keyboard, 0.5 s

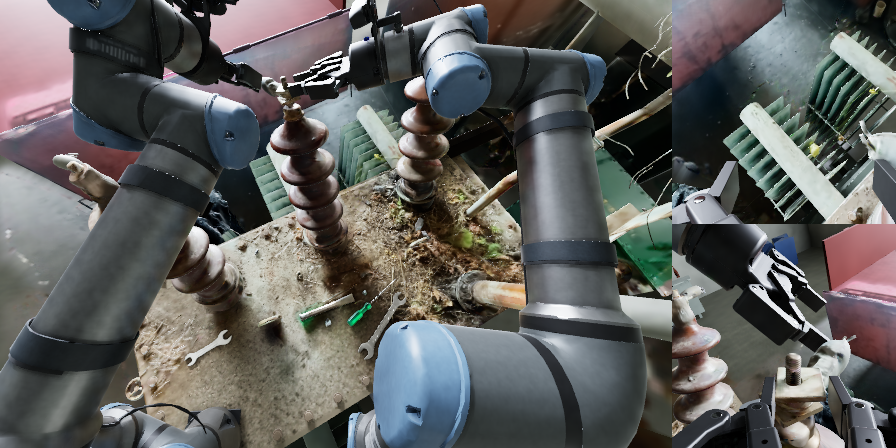R -69 358 447, -94 34 5, 13 24 96, 38. L -203 394 494, 15 81 57, 97 0 -25, 87. Camera 857, 2 92 39, 100 -2 0

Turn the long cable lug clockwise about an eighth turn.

R> x1 L> d16 f1 w20 e9
